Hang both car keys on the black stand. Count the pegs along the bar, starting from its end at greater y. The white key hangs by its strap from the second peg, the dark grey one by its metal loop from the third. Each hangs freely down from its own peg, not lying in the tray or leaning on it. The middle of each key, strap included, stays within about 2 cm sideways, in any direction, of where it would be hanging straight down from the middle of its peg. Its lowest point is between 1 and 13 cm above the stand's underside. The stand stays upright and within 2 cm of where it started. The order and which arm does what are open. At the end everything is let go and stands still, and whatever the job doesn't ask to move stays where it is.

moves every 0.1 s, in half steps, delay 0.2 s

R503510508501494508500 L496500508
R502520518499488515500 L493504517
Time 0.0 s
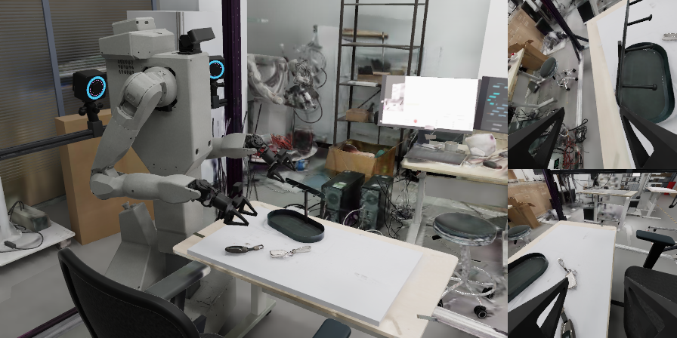C519 R502680629587538468466499406089e355668687 L545682744572563472440538430089e408672802

R507528525497480522492 L489504523
R508532529499476526492 L485506529e465492485
R508534529498476529490 L481508530e460492478
R510532528498476529495 L483506530
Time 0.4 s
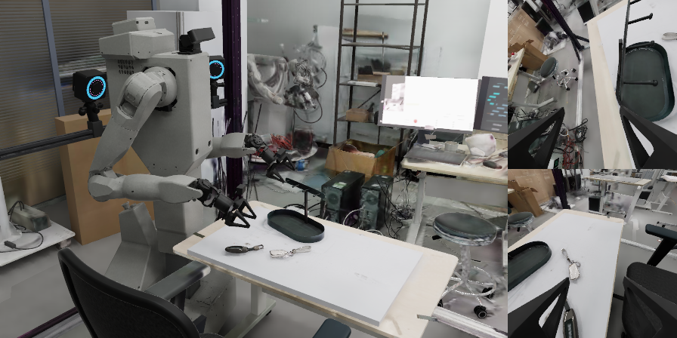C519 R502685633584549477475496403084e354668682 L543682746572563472439538430089e406671802

R511534530498476529492 L482508528
R511532526498476529495 L483506530
R511532524497476527492 L492504524e477494483
R511532526497476527495 L495504508e484500472
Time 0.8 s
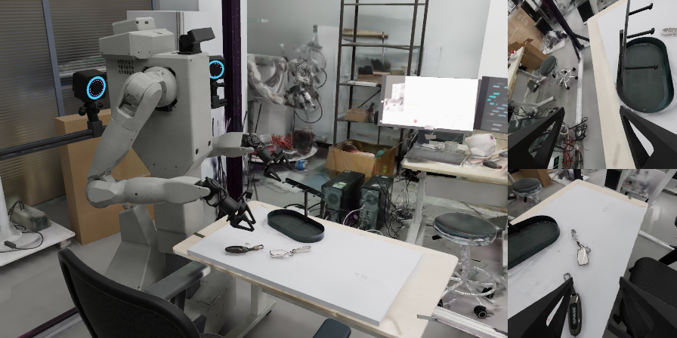C519 R503693640575566490493492401073e357669667 L540683751572563472440537429089e400670800

R508534523496476525492
R507516512498486518495e531436278
R504520511497484522500e559402226 L501498504
R504532516495478534494e597380203 L501500504e495502481
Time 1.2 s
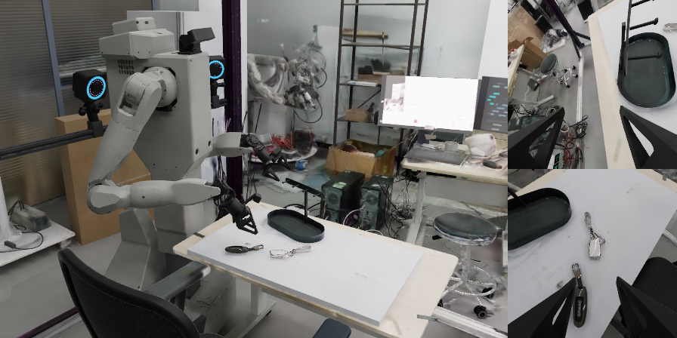C519 R505700646564577500509493401063e363669651 L539684753572564472440537429089e397669797

R502548523494472543494e639360195 Le495502474
R495546508493476541500e630364230
R488554496489474546495e644360250
R482560485488476549495e653354270
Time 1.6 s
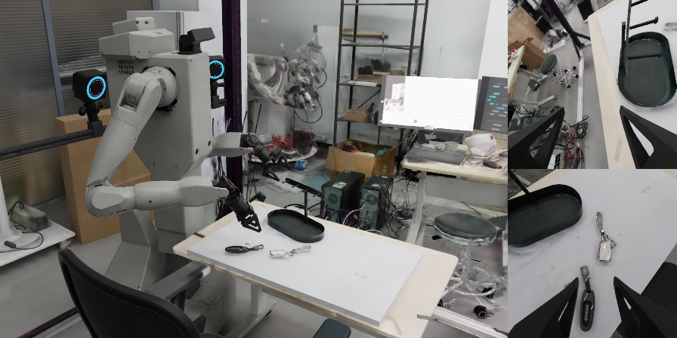C519 R508701653560580507518495402056e369663630 L539684754572564472440538430089e396669795

R478564480486476550500e657354293
R475558473487480545500e639362320
R476556468486482543495e637364338 Le498502482
R476554462485484541495e633370356 Le498502482
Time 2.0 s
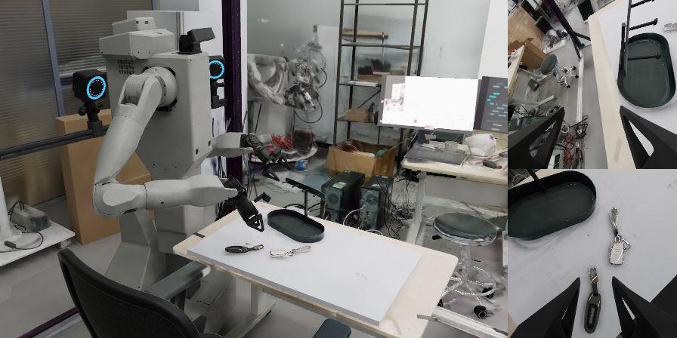C519 R510704659552585513528497404051e381655612 L539684753572563472440537430089e396669794

R479550459486486539500e629376373
R481546460488486538500e623382388
R484542461488486536500e620390402
R488540462489486534500e617396413
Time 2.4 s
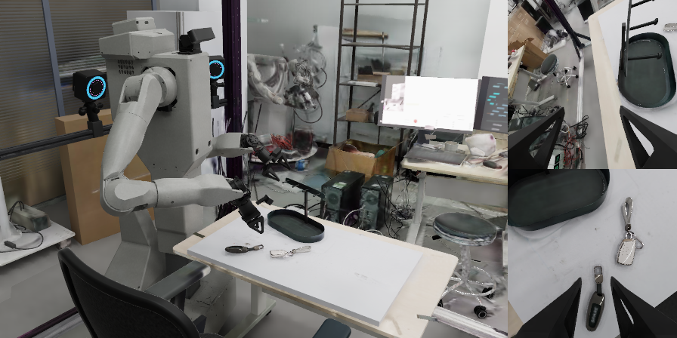C519 R509708661542589515535499406046e391648602 L539684754572563472440538430089e396670793

R491532463489490529500e606402423
R493524462489492523500e586416437
R497516463492496518500e567432450
R500510466492498513500e548446463
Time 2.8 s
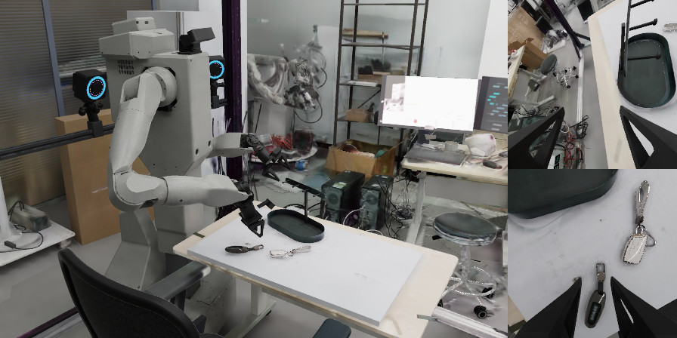C519 R507712661533593515540501408046e401640594 L539684753572563472440538430089e396670793

R504502471494500506500e531462474
R510494480e516478486
R508492493
hold
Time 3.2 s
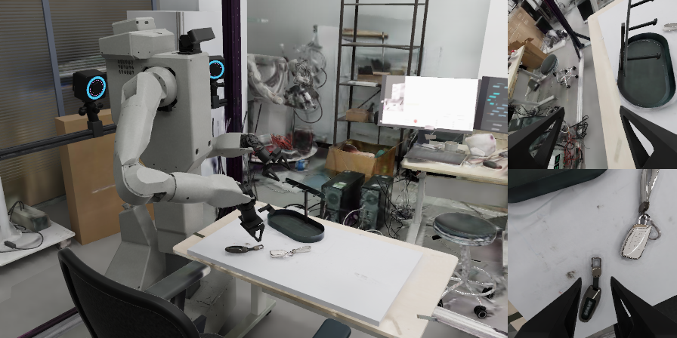C519 R506715658525596512541500409046e408634590 L539684753572563472440538430089e396670792

R499500503
R498500505
R498500505
R498500505
hold
R498520505
R498534505500498500500
R493534505e521488494
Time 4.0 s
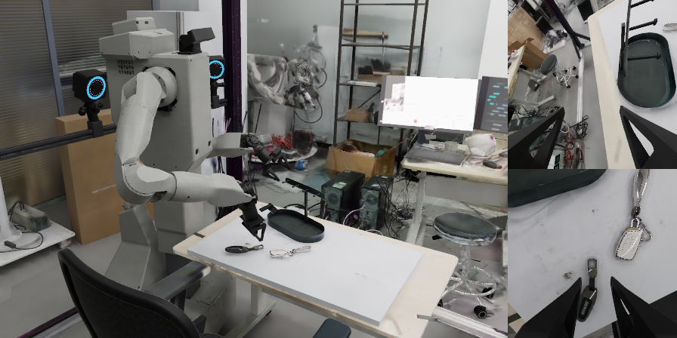C519 R508714656527596511541499409046e409632589 L539684753572563472440538430089e396670792

R495528508e527484492
R507516502
R524504491
R517506494
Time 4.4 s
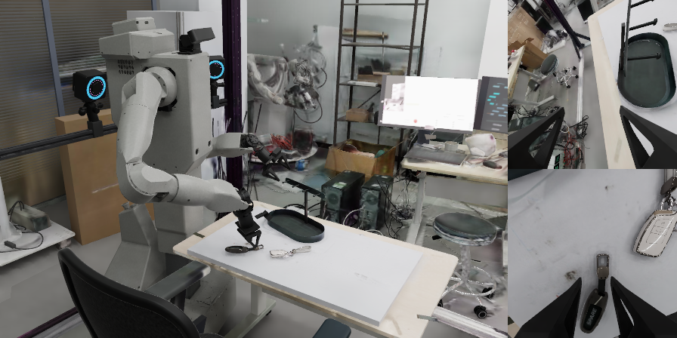C519 R503723658524596512542501409046e410632589 L539684753572563472440538430089e396670792

R505510502e525482493
R501514504e528478490
R508508499
R521502493
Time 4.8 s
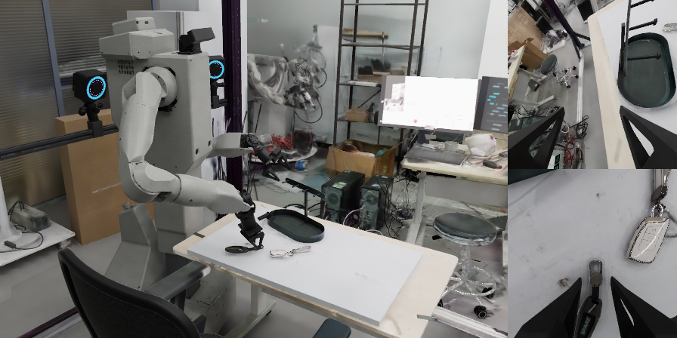C519 R504725658525596512542501409046e413631588 L539684753572563472440538430089e396670792

R518500496
R504502501e516490496
Re513488495
R506494500
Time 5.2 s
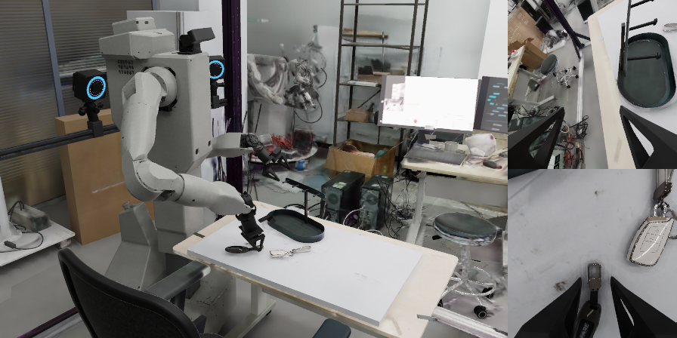C519 R506726657526596512541500409046e415629588 L539684753572563472440538430089e396670792

R510494498
hold
hold
hold
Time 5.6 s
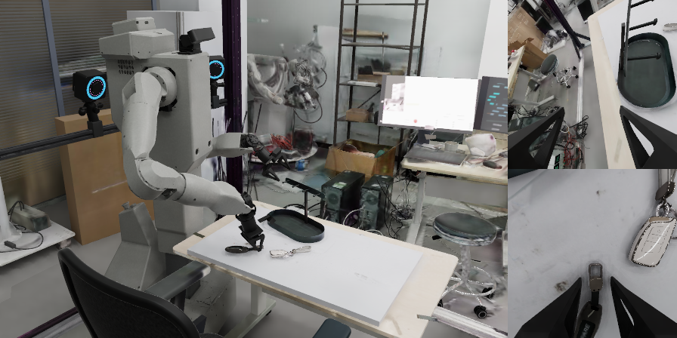C519 R506726657526596512541500409046e417628587 L539684753572563472440538430089e396670792

hold
R500500500500498500460
R500500500500498500460
R501498497500500500468
R501498497500500500479
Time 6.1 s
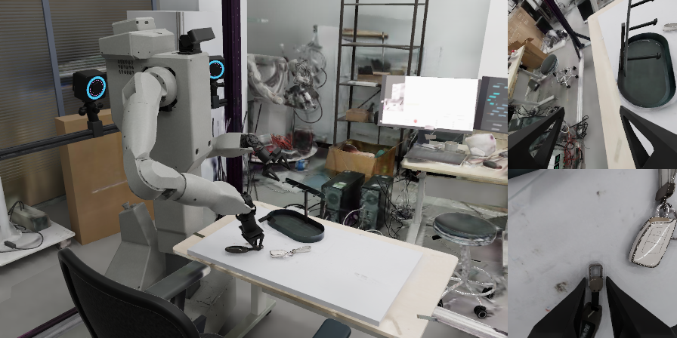C519 R506726657526596512542499409027e417628587 L539684753572563472440538430089e396670792

R500500500500500500479
R500500500500500500479
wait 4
R503484501505498492490
R503470503510494481490
R508452504513492472490
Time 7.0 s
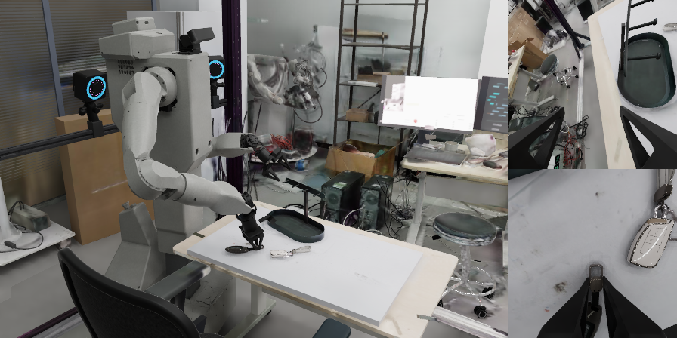C519 R507726657527595512542500409022e416628587 L539684753572563472440538430089e396670792

R508448497514494467490
R516448509518494466490
R519450517518492466490
R525454523518492466490e467500497
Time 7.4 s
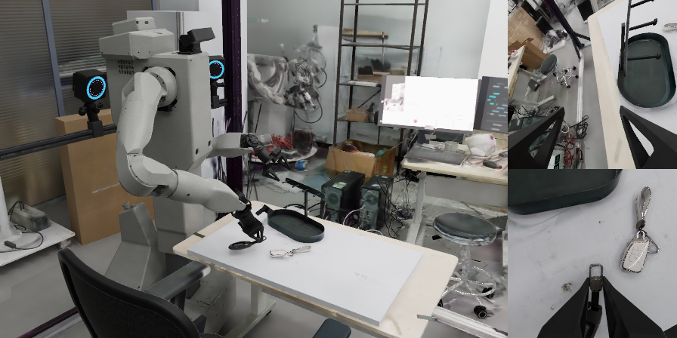C519 R510716659545586523547499412022e411623584 L539684753572563472440538430089e396670792

R525454529518492466490e473508501
R528462537518492468490
R533462543518490468490
R546458545518492466490
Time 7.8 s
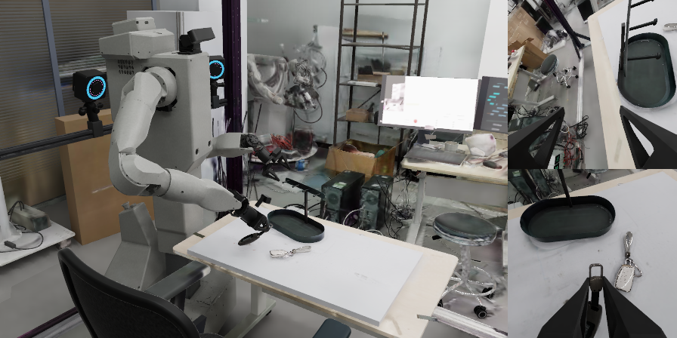C519 R517706663563569536551497414022e406623583 L539684753572563472440538430089e396670792

R549458548518492466490
R551458552519490465490
R551460552519490465490
R551464547518492468490e520546533
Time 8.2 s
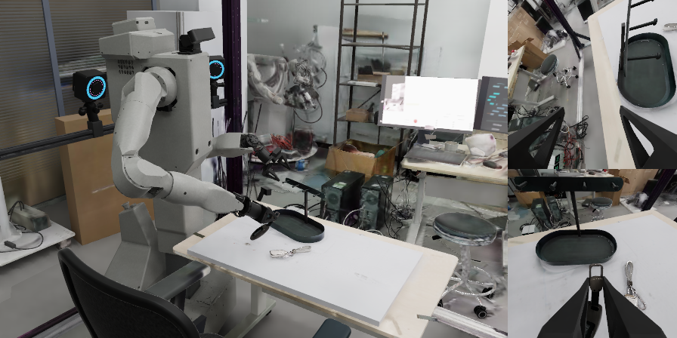C519 R525697672574548547556495417022e408626585 L539684753572563472440538430089e396670792

R550464550518492468490e524550536
R528480537512494481490
R525488540512492481490
R536474540515492471490
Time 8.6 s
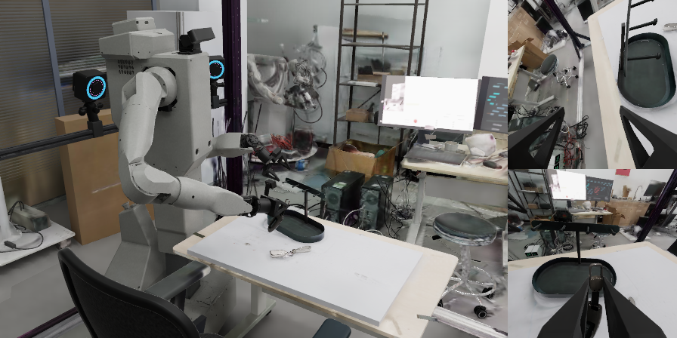C519 R537688679580523555558491419022e412633590 L539684753572563472440538430089e396670792

R528486526510496480490
R525486529512496479490
R526480531517492470490
R523496515510496481490
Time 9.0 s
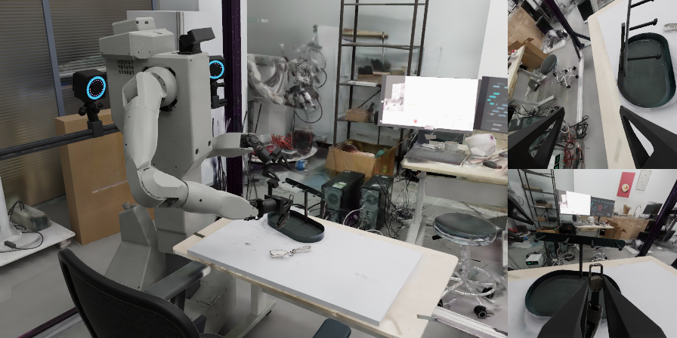C519 R541687685579510560561488421022e417638594 L539684753572563472440538430089e396670792

R519502523507498489490
R516494528508496487490e514530533
R522500520508496487490e513532536
R514502521507498491490
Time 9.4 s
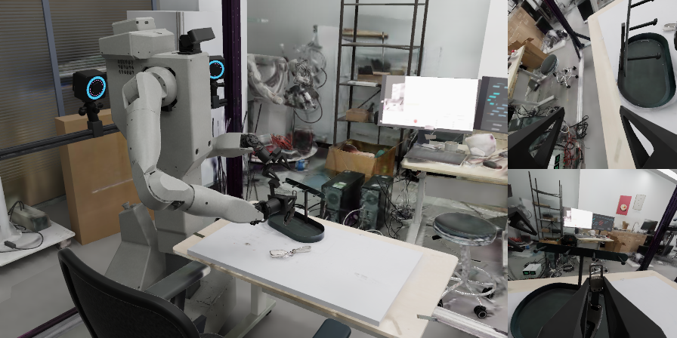C519 R546683689577492563562485423022e421643600 L539684753572563472440538430089e396670792

R507506519505498496490
R505506515
R510506511
R510506511
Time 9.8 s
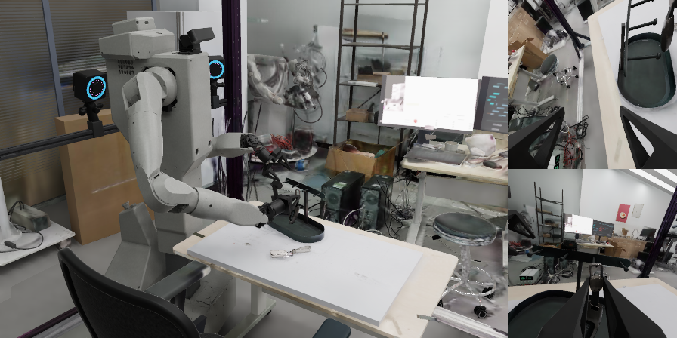C519 R549684692576486564562484423022e424647604 L539684753572563472440538430089e396670792

R511506513
R506502511
R503498508e495510510
Re494508506
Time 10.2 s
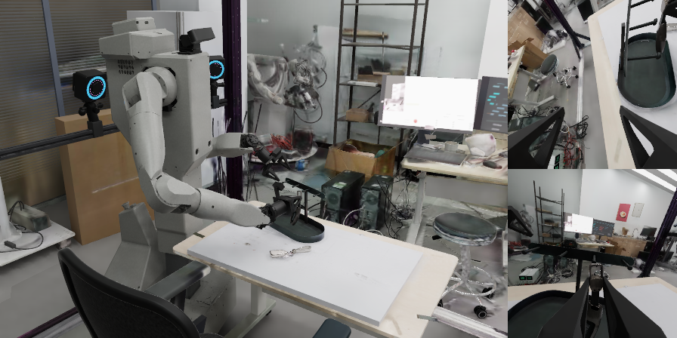C519 R551685694576487564562484423022e425648606 L539684753572563472440538430089e396670792

hold
R495504504
R495504504
hold
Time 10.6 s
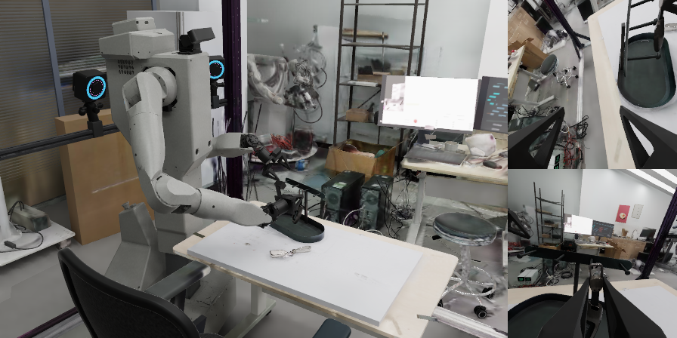C519 R552684694576486564562484423022e425649607 L539684753572563472440538430089e396670792

hold
hold
hold
hold
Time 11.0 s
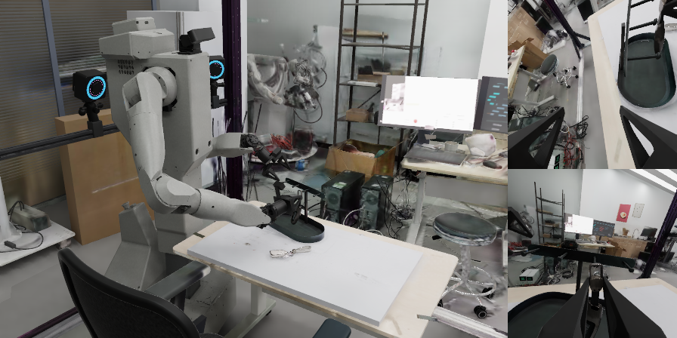C519 R551685694575486564562484423022e425649607 L539684753572563472440538430089e396670792

hold
R504500505
R510500509
R510498509
R510498509
R511500507
R514500510
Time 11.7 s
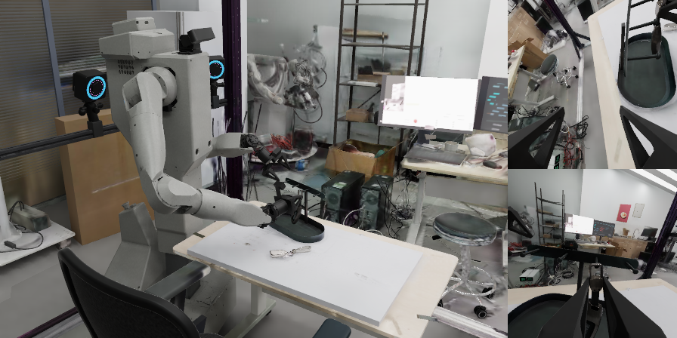C519 R552685696575486564562485423022e426650609 L539684753572563472440538430089e396670792

R513498508
R510496505
R506496500e498506507
R504496501e498506505
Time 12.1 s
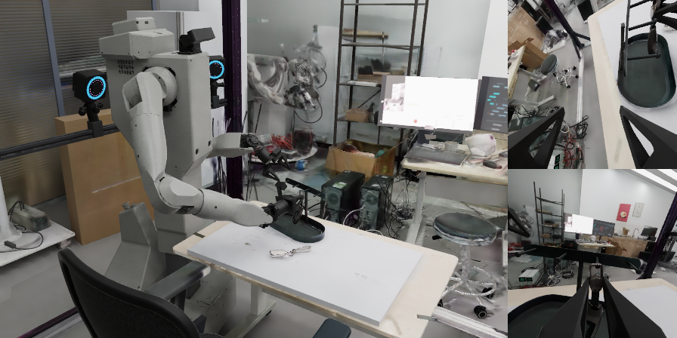C519 R554686697576486564562485423022e427651610 L539684753572563472440538430089e396670792

R504494501
hold
hold
hold
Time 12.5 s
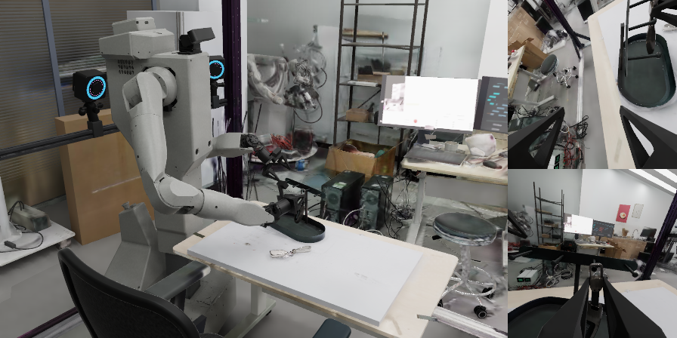C519 R555685697576486564562484423022e427651611 L539684753572563472440538430089e396670792

hold
hold
R503498497
R502498499
hold
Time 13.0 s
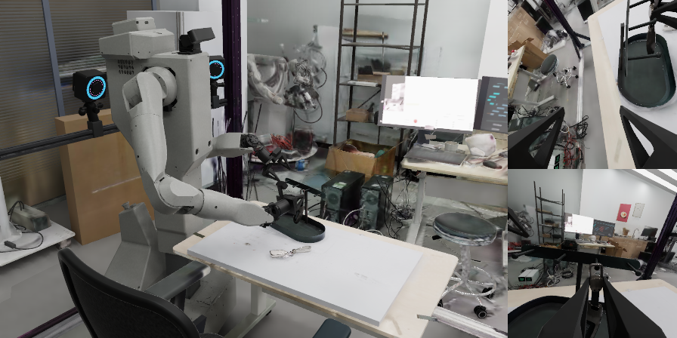C519 R554685697576486564562484423022e427651611 L539684753572563472440538430089e396670792

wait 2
R505500502
R510500505
R512502509
R512502510
R513500506
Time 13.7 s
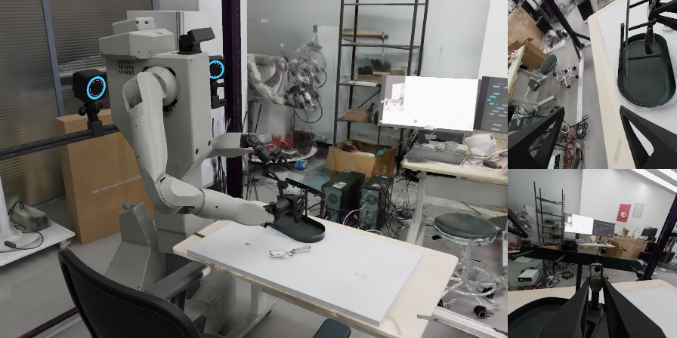C519 R555686698576486564562485423022e428651611 L539684753572563472440538430089e396670792

R513500506
R515500507
R513500506
R508498504
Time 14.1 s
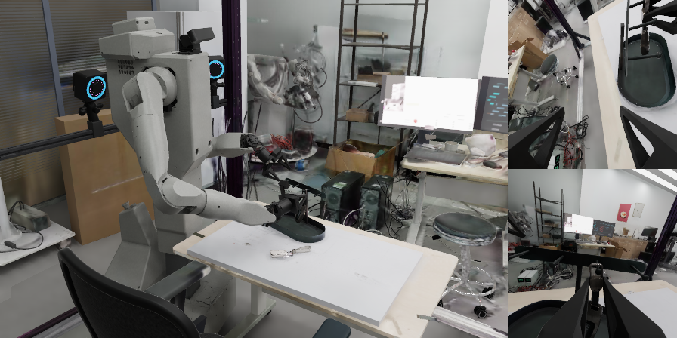C519 R557686700576486564562485423022e430652613 L539684753572563472440538430089e396670792

R504498501
hold
hold
hold
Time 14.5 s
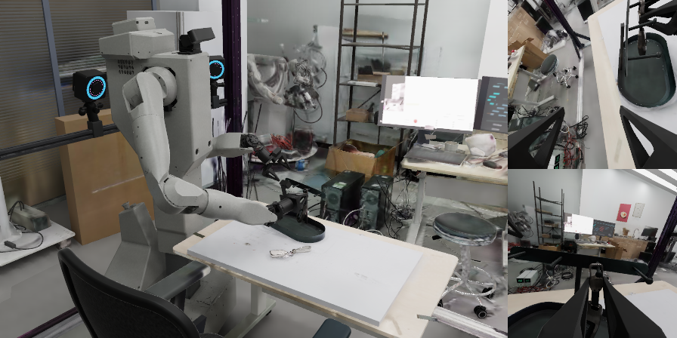C519 R558686701576486564562485423022e431653614 L539684753572563472440538430089e396670792

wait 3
R505502502501500497490
R510502505502500495490
R508500505
R509502507505500492490
R510504505506500487490
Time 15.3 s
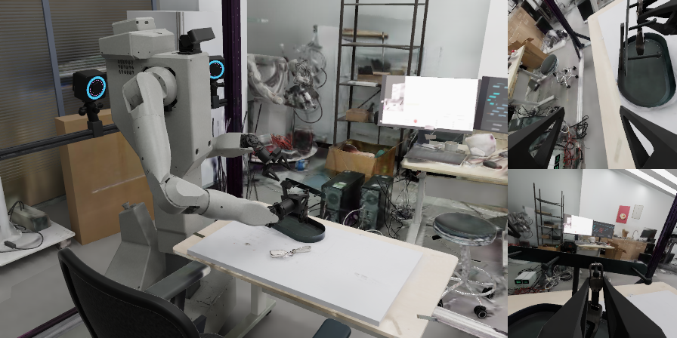C519 R560686701575484564562484423022e432653616 L539684753572563472440538430089e396670792

R510508505507500491490
R504504505503500497517e495518523
R499504503502500499517e488514515
R494506500501502502516
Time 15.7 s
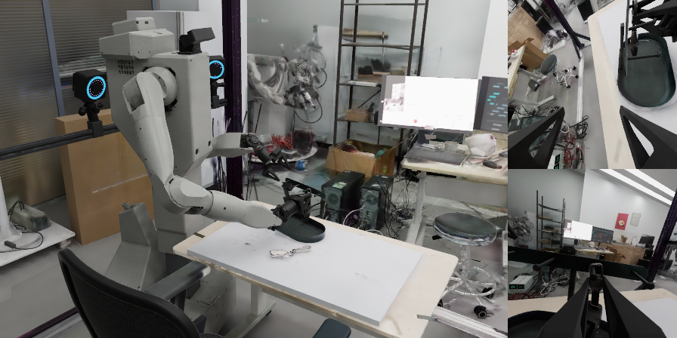C519 R562686702574477564561482423022e434655619 L539684753572563472440538430089e396670792

R491512505
R494508502
R498504501
hold
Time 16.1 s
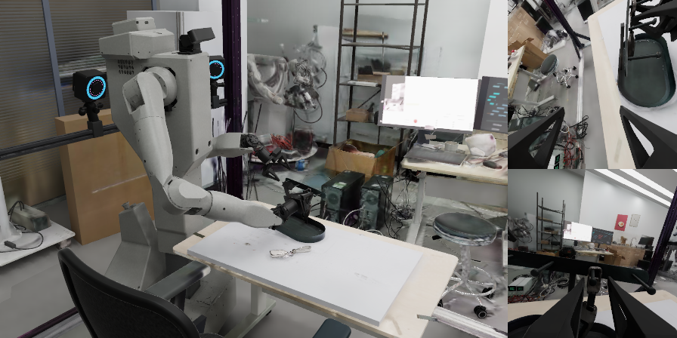C519 R562685702574476563561483423037e433656621 L539684753572563472440538430089e396670792

hold
hold
hold
hold
